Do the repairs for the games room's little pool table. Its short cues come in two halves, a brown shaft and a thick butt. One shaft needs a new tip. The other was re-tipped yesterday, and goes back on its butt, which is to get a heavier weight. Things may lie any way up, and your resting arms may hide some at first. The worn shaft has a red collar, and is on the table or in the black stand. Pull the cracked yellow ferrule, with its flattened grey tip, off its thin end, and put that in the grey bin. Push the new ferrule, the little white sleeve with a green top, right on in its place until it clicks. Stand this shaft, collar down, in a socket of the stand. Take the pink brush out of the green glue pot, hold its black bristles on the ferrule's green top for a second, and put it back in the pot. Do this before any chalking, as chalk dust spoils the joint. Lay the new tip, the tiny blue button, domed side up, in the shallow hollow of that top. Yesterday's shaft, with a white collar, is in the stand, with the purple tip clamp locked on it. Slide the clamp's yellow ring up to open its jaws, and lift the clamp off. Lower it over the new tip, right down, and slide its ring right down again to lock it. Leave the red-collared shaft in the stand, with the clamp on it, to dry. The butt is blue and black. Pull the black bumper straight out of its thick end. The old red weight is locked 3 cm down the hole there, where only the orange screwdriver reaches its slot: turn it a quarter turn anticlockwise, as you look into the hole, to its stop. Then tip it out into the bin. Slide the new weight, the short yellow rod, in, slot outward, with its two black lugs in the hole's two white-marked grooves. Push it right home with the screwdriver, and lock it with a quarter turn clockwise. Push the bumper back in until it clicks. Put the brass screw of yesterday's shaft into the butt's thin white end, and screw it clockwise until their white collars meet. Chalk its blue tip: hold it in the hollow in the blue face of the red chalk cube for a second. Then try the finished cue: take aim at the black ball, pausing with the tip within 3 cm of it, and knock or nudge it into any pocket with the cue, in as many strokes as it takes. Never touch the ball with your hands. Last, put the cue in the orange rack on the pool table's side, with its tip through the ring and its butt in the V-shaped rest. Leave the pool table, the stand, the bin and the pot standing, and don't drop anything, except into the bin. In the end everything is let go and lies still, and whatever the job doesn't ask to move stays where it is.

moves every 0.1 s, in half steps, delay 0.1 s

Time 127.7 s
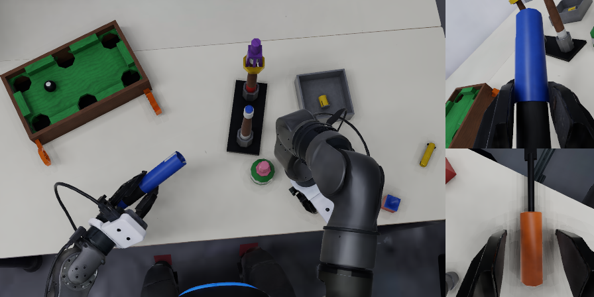C575 R551736288543585469419521445025e542662287 L471706295557519580564551442028e435698213

R504504498500500500475e512510499
R500504498500500500481
R500504498500500500481
R500504498500500500481
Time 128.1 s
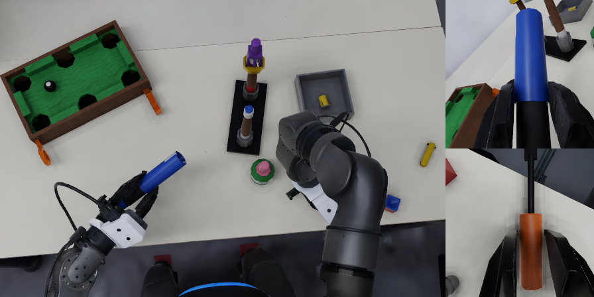C575 R551736288544585470420521444019e543663286 L471706295557519580564551442028e435698212

R500484498 L499494490489500487490
R500466498 L500490480480502474490
R496450496500502502490 L502484474475504466490
R501446494500502500490 L506480474475506464490
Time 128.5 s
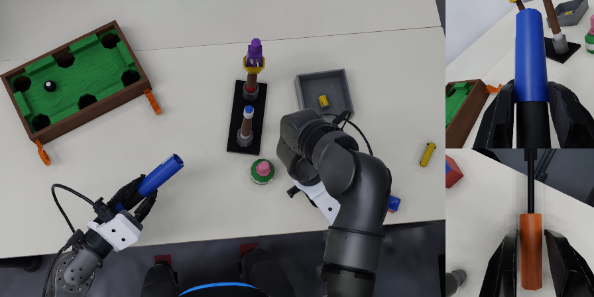C575 R551731289543586471419522445019e545658285 L471706292560520578569538438028e435697211

R496446496514508503490 L510480475475508464490
R490446499528512504490 L512482475475510464490
R478442502536514507490 L516484475475510464490
R470440503535514509490e548446460 L518486473475510462490
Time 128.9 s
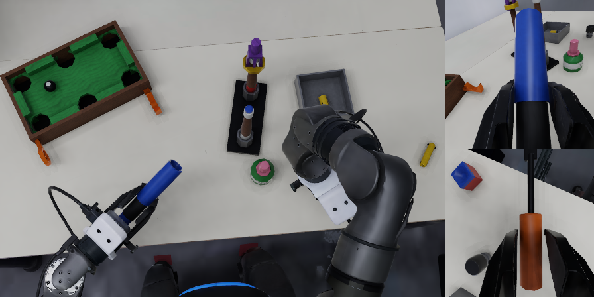C575 R550720291539590483416528454019e549647281 L472703288567517572571512431028e434695209

R465438509533512511490e548460460 L522486476477512464490
R455434514531510515490 L524488478479512466490
R459446515525502510490 L519490484484510475490
R459448515521504514490 L521492484486508477490
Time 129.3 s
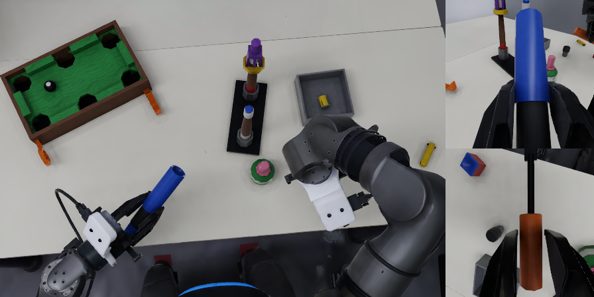C575 R545709294533594500411531466019e555639275 L475701285573512567568490427028e434694208

R454446516521504516490 L524494482484510475490
R452442520523502518490e514484479 L524494482484510475490
R448442520520502520490e514488481 L526494482484510473490
R444440521520502524490 L528494482486510473490
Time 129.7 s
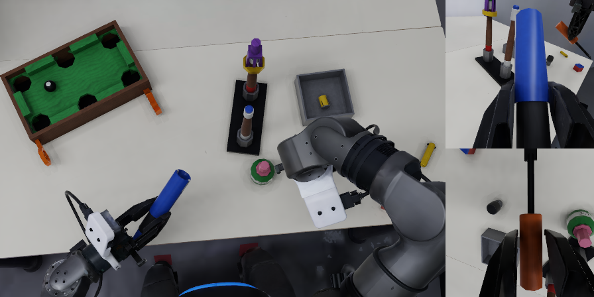C575 R538700297525596511408527473019e556635271 L479700283577507563563475426028e435694208

R444438523520500524490 L530494482486512473490
R442438525518502528490 L532496483486512471490
R440436525516502529490 L534496483485512469490
R446444521514502527490 L529498484486510473490e502506504
